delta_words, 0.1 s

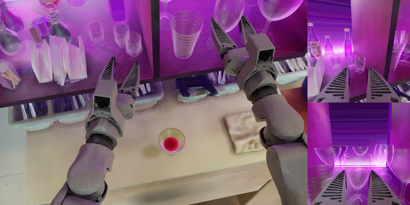R 192 599 604, -21 6 98, 98 0 21, 67. L -75 648 497, 15 17 97, 99 0 -15, 52. Camera 985, 0 86 51, 100 0 0

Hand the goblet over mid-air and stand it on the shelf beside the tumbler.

R right 3 down 8 away 2 tipaway 0 close 17 L right 1 down 1 tipaway 0 open 1
